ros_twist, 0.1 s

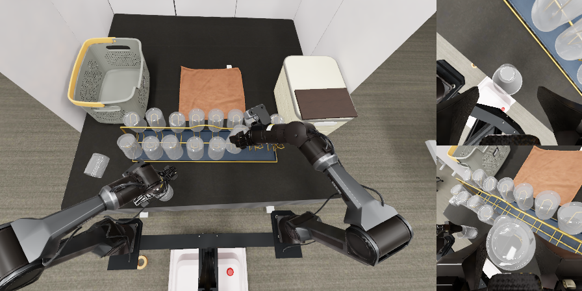R 294 -117 255, 36 54 -76, 51 -80 -32, 66. L 154 175 140, 12 10 -99, 68 -73 1, 97. Camera 0 0 850, 40 -6 -92, -5 -100 4

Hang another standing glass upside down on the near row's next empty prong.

right_twist: {linear: {x: -0.007, y: -0.009, z: -0.018}, angular: {x: -0.44, y: -0.38, z: 0.39}}
right_gripper: {position: 0.055}
left_twist: {linear: {x: 0.000, y: 0.000, z: 0.000}, angular: {x: 0.00, y: 0.00, z: 0.00}}
left_gripper: {position: 0.098}
